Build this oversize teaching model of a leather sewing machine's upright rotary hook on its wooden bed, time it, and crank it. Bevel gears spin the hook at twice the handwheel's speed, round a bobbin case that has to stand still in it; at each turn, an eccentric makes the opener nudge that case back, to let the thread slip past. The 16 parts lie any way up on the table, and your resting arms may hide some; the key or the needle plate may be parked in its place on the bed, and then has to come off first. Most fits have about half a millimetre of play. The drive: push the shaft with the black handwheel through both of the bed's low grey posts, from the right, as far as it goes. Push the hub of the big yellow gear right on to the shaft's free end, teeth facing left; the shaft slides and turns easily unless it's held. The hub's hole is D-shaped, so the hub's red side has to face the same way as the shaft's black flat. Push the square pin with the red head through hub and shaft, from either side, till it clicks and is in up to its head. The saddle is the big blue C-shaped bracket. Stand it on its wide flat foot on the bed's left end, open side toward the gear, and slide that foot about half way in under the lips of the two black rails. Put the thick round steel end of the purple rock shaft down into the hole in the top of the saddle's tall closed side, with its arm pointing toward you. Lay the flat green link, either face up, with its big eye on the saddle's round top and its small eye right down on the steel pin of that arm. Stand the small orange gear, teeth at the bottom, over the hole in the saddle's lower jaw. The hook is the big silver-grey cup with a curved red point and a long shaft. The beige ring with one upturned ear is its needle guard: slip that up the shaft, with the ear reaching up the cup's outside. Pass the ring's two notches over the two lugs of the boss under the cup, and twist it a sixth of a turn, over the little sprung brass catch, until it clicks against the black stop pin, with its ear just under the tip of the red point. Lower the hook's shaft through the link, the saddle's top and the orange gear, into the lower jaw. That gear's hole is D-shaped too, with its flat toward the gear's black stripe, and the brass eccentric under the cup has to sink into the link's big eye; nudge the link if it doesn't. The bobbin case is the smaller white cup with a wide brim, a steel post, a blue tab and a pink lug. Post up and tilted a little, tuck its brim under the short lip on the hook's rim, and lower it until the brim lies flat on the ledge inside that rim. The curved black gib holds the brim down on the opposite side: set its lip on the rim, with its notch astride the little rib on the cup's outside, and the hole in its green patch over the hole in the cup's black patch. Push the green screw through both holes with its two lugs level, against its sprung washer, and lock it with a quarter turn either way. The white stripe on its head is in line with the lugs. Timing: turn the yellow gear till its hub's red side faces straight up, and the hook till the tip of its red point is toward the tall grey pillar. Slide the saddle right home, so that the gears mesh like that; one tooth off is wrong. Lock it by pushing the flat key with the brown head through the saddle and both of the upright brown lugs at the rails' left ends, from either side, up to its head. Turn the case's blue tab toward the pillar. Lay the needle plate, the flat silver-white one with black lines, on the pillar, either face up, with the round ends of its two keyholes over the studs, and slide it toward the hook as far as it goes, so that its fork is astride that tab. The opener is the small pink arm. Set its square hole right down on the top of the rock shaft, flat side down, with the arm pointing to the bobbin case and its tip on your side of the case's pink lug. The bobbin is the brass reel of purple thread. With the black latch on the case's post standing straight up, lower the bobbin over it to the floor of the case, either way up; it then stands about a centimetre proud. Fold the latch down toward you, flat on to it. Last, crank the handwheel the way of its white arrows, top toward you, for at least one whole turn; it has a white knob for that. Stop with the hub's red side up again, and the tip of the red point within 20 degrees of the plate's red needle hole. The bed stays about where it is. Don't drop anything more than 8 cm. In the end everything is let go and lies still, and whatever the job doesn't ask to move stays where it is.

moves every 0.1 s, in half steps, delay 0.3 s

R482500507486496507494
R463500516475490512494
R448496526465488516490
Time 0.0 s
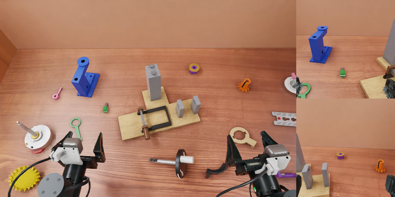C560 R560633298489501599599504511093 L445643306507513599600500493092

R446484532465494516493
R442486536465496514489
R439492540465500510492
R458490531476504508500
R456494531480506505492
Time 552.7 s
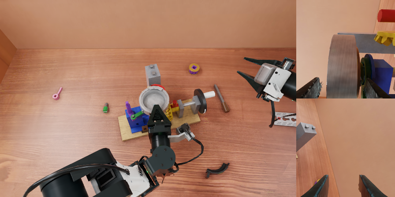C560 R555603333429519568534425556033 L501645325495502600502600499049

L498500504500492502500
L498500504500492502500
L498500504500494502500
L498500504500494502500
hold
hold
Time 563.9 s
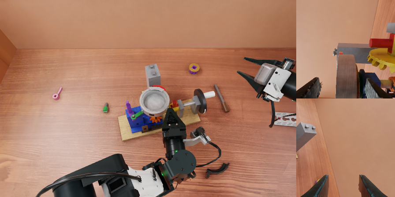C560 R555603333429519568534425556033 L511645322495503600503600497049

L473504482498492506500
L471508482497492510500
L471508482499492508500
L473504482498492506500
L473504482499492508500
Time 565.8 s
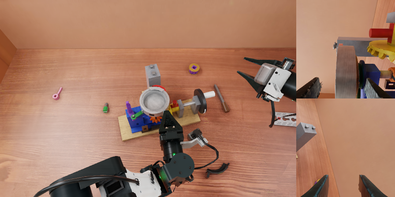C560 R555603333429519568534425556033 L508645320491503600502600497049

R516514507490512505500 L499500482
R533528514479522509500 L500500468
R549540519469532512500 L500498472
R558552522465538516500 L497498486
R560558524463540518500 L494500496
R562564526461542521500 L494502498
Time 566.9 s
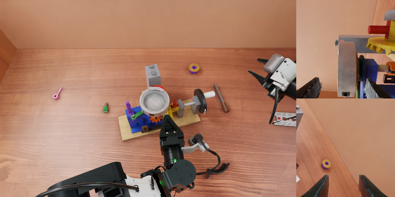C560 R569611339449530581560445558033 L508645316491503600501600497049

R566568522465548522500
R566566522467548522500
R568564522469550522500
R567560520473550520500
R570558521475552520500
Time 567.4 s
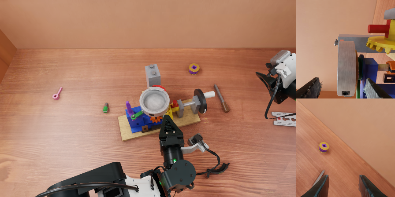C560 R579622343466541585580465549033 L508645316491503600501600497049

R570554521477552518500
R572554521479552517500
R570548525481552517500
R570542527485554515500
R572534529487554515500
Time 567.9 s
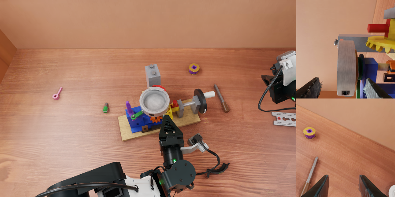C560 R589633346485553583594482528033 L508645316491503600501600497049

R572530529489556513500
R572530529491556513500
R572532529493556511500
R572534529495556510500
R574534529495558508500
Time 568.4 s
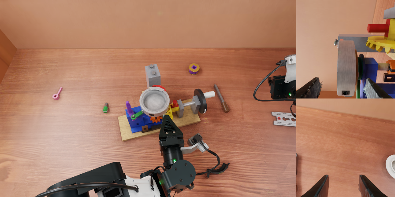C560 R601644350505563578600493499033 L508645316491503600501600497049

R572534527497558508500
R572534527496558506500
R570536527498558504500
R568536528500558504500
R568538526500558502500
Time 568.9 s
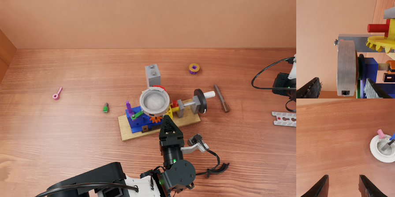C560 R613653354525569568594499466033 L508645316491503600501600497049

R568538526502558500500
R564534524502556500500
R555532518502550498500
R547526515502542498500
R531514510502530496500
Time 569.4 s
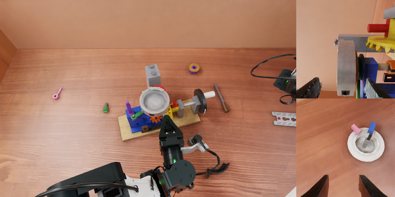C560 R626662359544571555578501437033 L508645316491503600501600497049

R525510508504526496500
R523510511502522496500
R523514513502520496500
R521516511500518496500
R519516509500518496500
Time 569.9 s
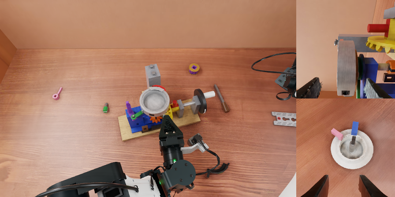C560 R632666361554570546564502423033 L508645316491503600501600497049

R519512509500518496500
R519512509502518496500
R515510509502514496500
R509508507500510496500
R506504506500508496500
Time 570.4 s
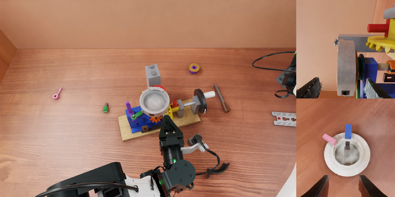C560 R635669362558570542557502418033 L508645316491503600501600497049

R504502506500506496500
R502502506500504496500
R503504508
R502504506
R502504506
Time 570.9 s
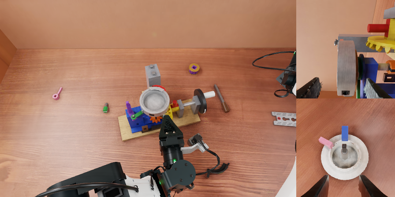C560 R636669362559569541555502416033 L508645316491503600501600497049

R502504506
R502504506
R502504506
R503502508
R500500506
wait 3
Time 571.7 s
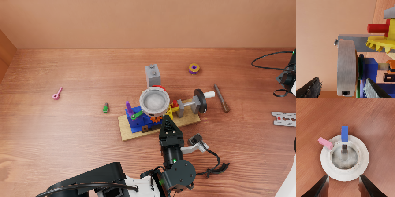C560 R636670362561569540554501416033 L508645316491503600501600497049

R517516511498500500500
R531530518496500502500
R537542516492500505500
R528536504492498505500
R528528502
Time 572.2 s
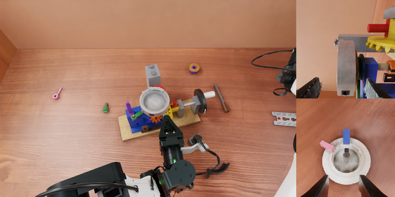C560 R638670365561568540554501416033 L508645316491503600501600497049

R526520506
R525520508
R520522505
R520520503496496504500
R518514505
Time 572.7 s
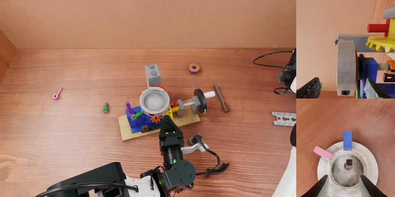C560 R642676367561570538553500415033 L508645316491503600501600497049

R518512503
R516516501
R516518499
R512516497
R510512495
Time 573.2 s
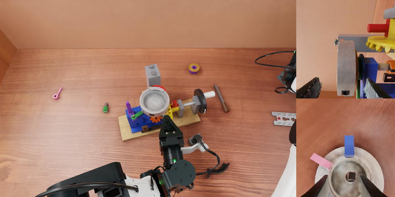C560 R644679369560570538553500415033 L508645316491503600501600497049

R508506495
R508506493
R508506493
R508508493
R508508493
R508508493
R508508493
R508508493
R506506494
R504506496
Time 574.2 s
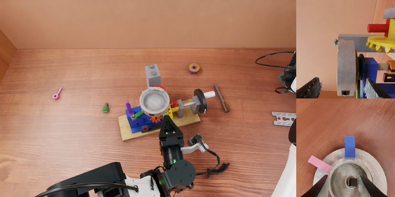C560 R645680370560571538553500415033 L508645316491503600501600497049

hold
hold
hold
hold
R500500500500500500467
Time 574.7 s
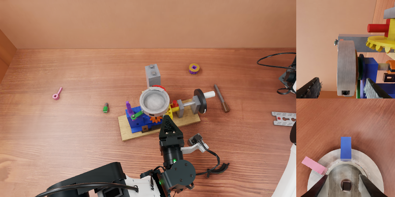C560 R646681369559571538554500416033 L508645316491503600501600497049

R500500500500500500467
R500500500500500500490
R500500500500500500490
R500500500500500500490
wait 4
R494476500 L474488500491498491500
R488450501500498500490 L446476500481494481500
R488446501 L450462501487492463500
R464434498504492498490 L454452505494490440500
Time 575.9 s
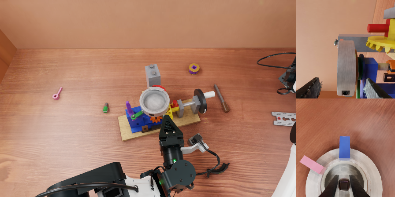C560 R646681369559572538554500416011 L507646315490506599493600493049

R441420492506486498490 L450468507488490445500
R435416492506484498490 L458468509489490449500
R424408497510482497490 L467458510490490443500
R418408495510480497490 L471458512488490445500
R415414490510480497490 L465458512487490449500
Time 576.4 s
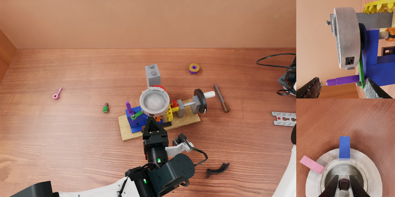C560 R641678365555575536557497418011 L493641313485521597502598479049

R413414490510478497490 L465456510487490449500
R411416488510478499490 L465456510485490451500
R411418486510478499490 L466458508485490453500
R411420486510478499490 L469458510485490455500
R411422482508478499490 L466460508483490457500
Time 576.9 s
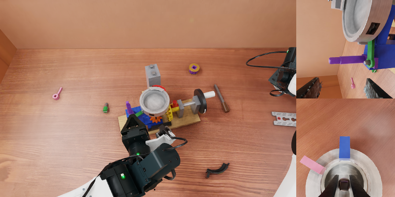C560 R625670363549576543567498426011 L481636312484535592522592468049

R410426480508478499490 L464460508483492459500
R408430478506478500490 L466460506483492459500
R408432476506478500490 L466458506483492461500
R410434474506478500490 L466460506482494463500
R410434472506480502490 L466460506482494463500
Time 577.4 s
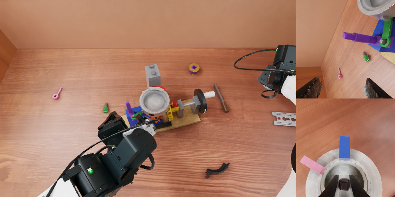C560 R609660360542575550577500436011 L470630311484550585541582460049

R412434472506480502490 L466460504482496463500
R412436474506480502490 L470460504482498465500
R412438472506480502490 L470460502482498465500
R412440470506478502490 L470458504482500467500
R414442470506480502490 L470458504484502467500
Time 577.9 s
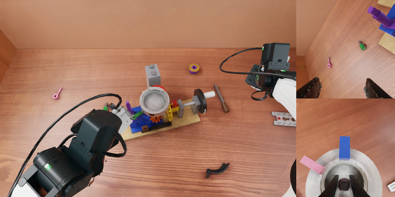C560 R592652357534576555585500447011 L458624310487564576558567454049

R414442470506480502490 L490466507490506477500
R414444468506480502490 L511478509497510484500
R414444468506480502490 L519488509497510490500
R414440468506480504490 L511488511500506494500
R416438470506480504490 L507488512
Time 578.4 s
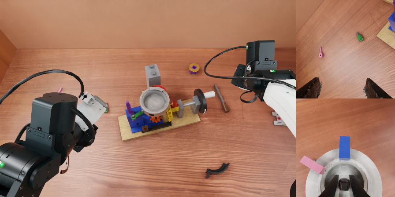C560 R575645353525577558592501460011 L450619309494572569569553451049

R418434473508482503490 L505486512
R416424480512482505490 L503486512
R415414482516482507490 L503486512
R415412482516482507490 L503486512
R414416480515484507490 L503486512
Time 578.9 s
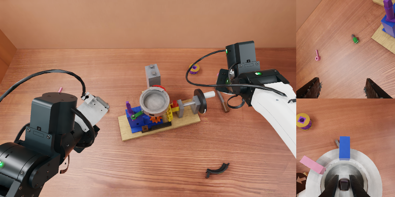C560 R557640347516580557597499475011 L451620309496573568569552449049

R412422480513484509490 L503486512
R414428478513484509490 L503488510
R414434478513484509490 L503490508
R412442476511482509490 L502494504
R414446476511482509490 L500496504
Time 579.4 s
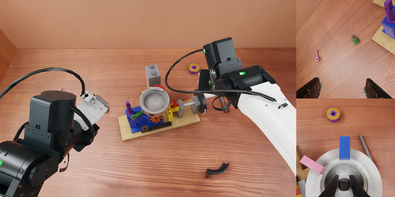C560 R541633344507580559599500488011 L451619310497573568569551449049

R412456476509484509490 L500496504
R410466474507484508490 L500496504
R410474474505484508490 L500496504
R412486476502482506490 L500496504
R412494478502482506490 L500496504
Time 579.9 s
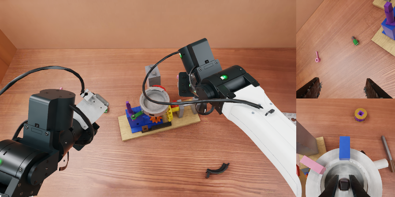C560 R524628339497579561600502502012 L451619310497573568569551448049

R414494478502484506490 L500496502
R439488484502490506490
R449492487503492508490
R457498489503494508490
R455502487502492506490
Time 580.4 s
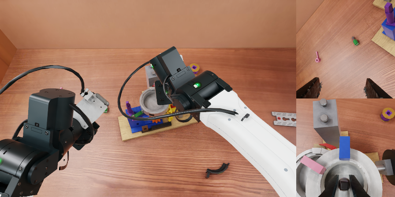C560 R507629334488580559599503516012 L451618310497573568569551449049

R455504489502492506490
R461504491502494506490
R467500492504496506490
R477502491504498506490
R485506493502500506490
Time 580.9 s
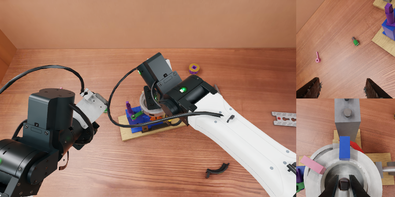C560 R500632333485580557598504521012 L451618310497573569569551449049

R493514492
R495524490
R497524488
R497518488
R497512488
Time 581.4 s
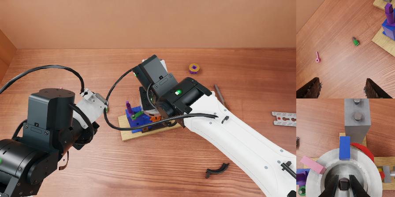C560 R498632334482579559597505522012 L451618310497573569569551449049

R495508488
R495510488
R497504490
R497502492
R497500492
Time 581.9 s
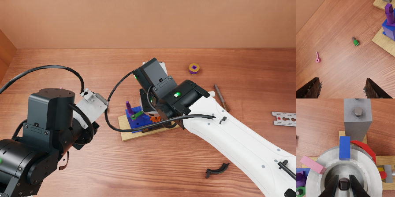C560 R498635333483579558597505522012 L451618310497573569569551449049

R497500492
R497500492
R497500492
R497500492
R497498492
R498494496
R500490498
R500490498
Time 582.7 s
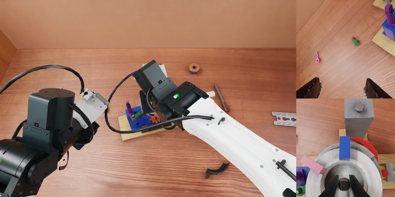C560 R498636332483580558597505522012 L451618310497573569569551449049

R500490498
R502490498
R502490500
R502490500
R502488500
R502488500
R502488500
R502488500
R502488500
R502488500
R502492500
R502494500
R502498500
R502500500
R502502500
R502502500
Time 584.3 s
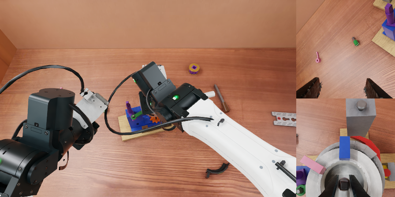C560 R497636332482579558597506522012 L451618310497573569569551449049

R502504500
R502504500
R502504500
R502504500
R502504500
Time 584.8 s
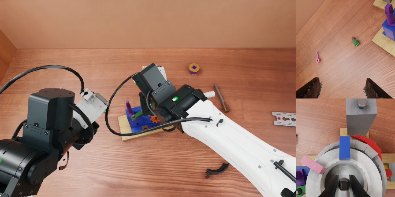C560 R497638332482579558597506522012 L451618310497573569569551449049

R502504500
R502504500
R500504502502500502490
R500504502
R502504500
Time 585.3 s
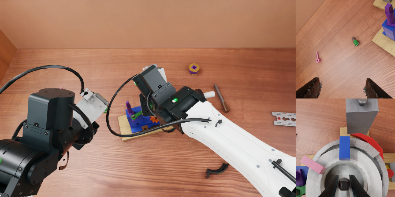C560 R497639332482579558597506522012 L451618310497573569569551449049

R504502498
R504502498
R504502498
R502502500
hold
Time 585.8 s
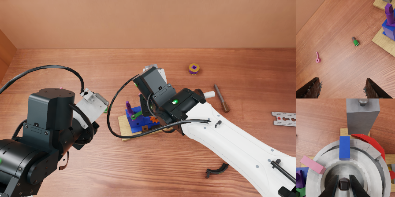C560 R497640332481578559597507522012 L451618310497573569569551449049

R502502502502500498490
R504502506506500498490
R507502510506500498490
R511502513506502496490
R509504511510502495490
R505506508514500493490
R506510502517500491490
R508510501519502489490
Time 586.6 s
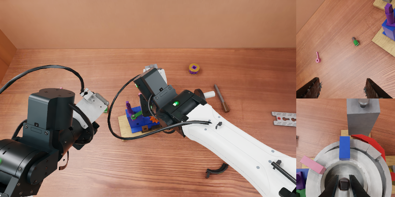C560 R497640333480576562597508522012 L451618310497573569569551449049

R508510501513502489490
R508510503507502489490
R508508505505500490490
R508508505503500490490
R508508505503500490490
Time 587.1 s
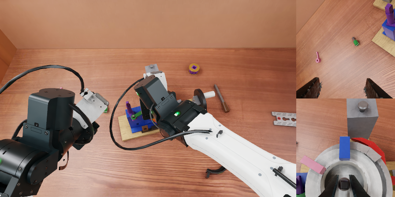C560 R497640333480571568597506522012 L451618310497573569569551449049

R508508505503500490490
R506508506503500490490
R506508506503500490490
R508508505503500490490
R508508503503500490490
R508508505503500490490
R508510505503500490490
R508508505503500490490
R508510503503500490490
R508510503503500490490
R508508503503500490490
R508508505503500490490
R508510505503500490490
R506510506503500490490
R508508503503500490490
R508510503503500488490
R508510503503500490490
R508508505503500490490
R508510503503500490490
R506508504503500490490
R509510507509500485490
R511510509515500483490
R513510507513500483490
R513510507509500483490
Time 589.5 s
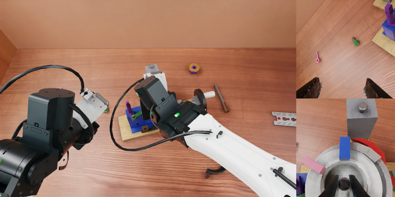C560 R497640333480570569597506522011 L451618310497573569569551449049

R513510507507500484490
R513510507507500484490
R513510507507500484490
R513510507505498484490
R513510507505498484490
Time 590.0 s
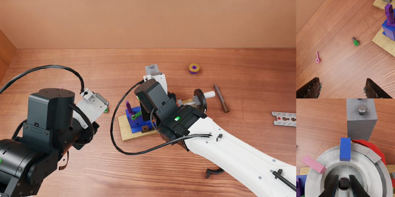C560 R497640333481567571597505522011 L451618310497573569569551449049

R513510507505498484490
R513510507505500484490
R513512507505500484490
R513510507505500484490
R513510507505500484490
R513510507505500484490
R513510507505498484490
R513512507505500484490
R513510507505500484490
R513510507505500484490
R513510507505500484490
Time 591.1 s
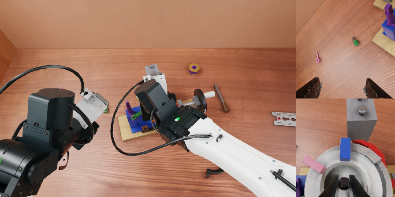C560 R497640333480567572597505522011 L451618310497573569569551449049

R513510507505500486490
R513510507503500486490
R513510507503500486490
R513510507503500486490
R511510507509498485490
R511510509515496485490
R511512509513496485490
R511512507509498485490
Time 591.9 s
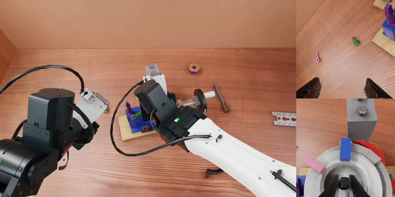C560 R496640333481566573597504522011 L451618310497573569569551449049

R511512507505498486490
R511512507503498486490
R511512507503498486490
R511512507503498486490
R511512507503498486490
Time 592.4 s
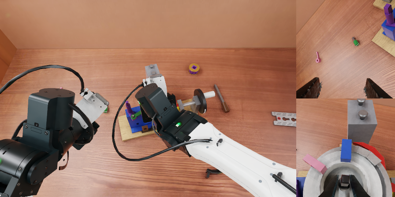C560 R496640333480562576597503524011 L451618310497573569569551449049

R511512507503498486490
R513492507503500486490
R515470509503500486490
R515450511503500488490
R513430513505500490490
R499434512504500502490
R497444512502500506490
R495446516505500508490
R491452515503500512490
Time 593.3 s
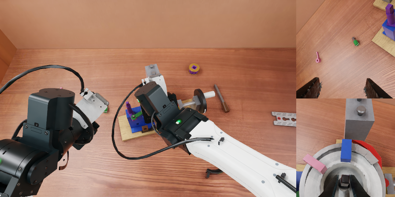C560 R498640332483568571596496526011 L451618310497573569569551449049

R489458511499498514490
R487462511497498514490
R487462511499500514490
R487462511501500512490
R489462511503500512490
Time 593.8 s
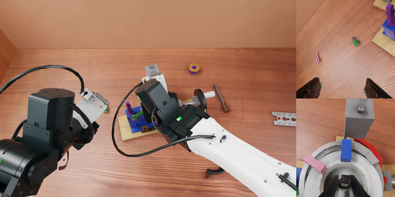C560 R498639332482570570596497527011 L451618310497573569569551449049

R487462511503500512490
R489462509503500512490
R489462509503502512490
R489462509503500512490
R489462511503500512490
R489470509503502512490
R488476507505502514490
R490482507505502514490
R492488507505502514490
R496492504505502514490
R496496500503502514490
R500498496501502512490
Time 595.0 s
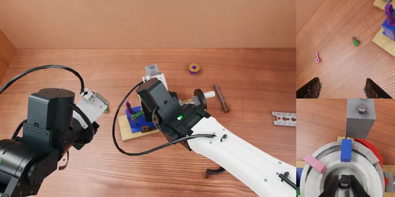C560 R498640332481569570596499528011 L451618310497573569569551449049

R500494496499502510490
R500494496499502508490
R500494496499502508490
R500494498497502508490
R500494498497502508490
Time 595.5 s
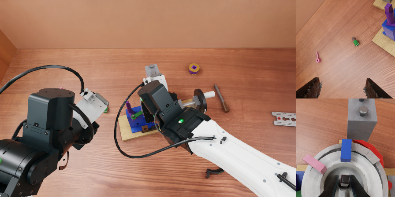C560 R498640333479566572596500528011 L451618310497573569569551449049

R500492498497502508490
R500492496497502508490
R498494496497502508490
R500492498497502508490
R500492498497502508490
R500492498497502508490
R498494496497500508490
R498492496497500508490
R498492496497500508490
R498494496497500508490
R498494496497500508490
R498494496497500508490
R498492496497500508490
R498494496497500508490
R498494496498502506490
R500496498498502506490
R500496498
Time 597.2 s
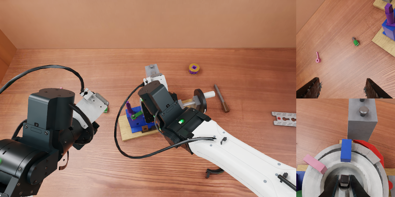C560 R497640333478566572596501528011 L451618310497573569569551449049

R500496498
R500494498
R500494498
R500496498
hold
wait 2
